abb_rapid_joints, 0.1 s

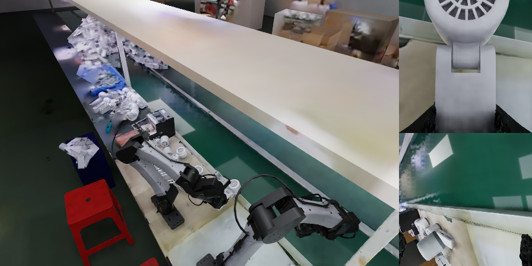R joints -24 110 82 -66 -52 1, 369 -198 134, 28 74 -61, -31 -53 -79, 94. L joints -56 57 27 -28 -31 -55, 203 36 92, 68 -11 -73, 5 -98 19, 41. Camera -238 -383 931, 47 63 -61, 80 -60 0
T_ROB_R: MoveAbsJ [-23.8,110.0,82.2,-65.8,-51.9,0.8], vmax, fine, tool0;
T_ROB_R: g_MoveTo 94.0;
T_ROB_L: MoveAbsJ [-56.5,56.5,27.0,-27.8,-30.8,-54.9], vmax, fine, tool0;
T_ROB_L: g_MoveTo 40.6;

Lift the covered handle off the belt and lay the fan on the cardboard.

T_ROB_R: MoveAbsJ [-22.9,108.0,83.0,-66.6,-54.3,1.4], vmax, fine, tool0;
T_ROB_R: g_MoveTo 93.5;
T_ROB_L: MoveAbsJ [-63.1,57.3,22.5,-33.7,-42.7,-68.0], vmax, fine, tool0;
T_ROB_L: g_MoveTo 0.0;
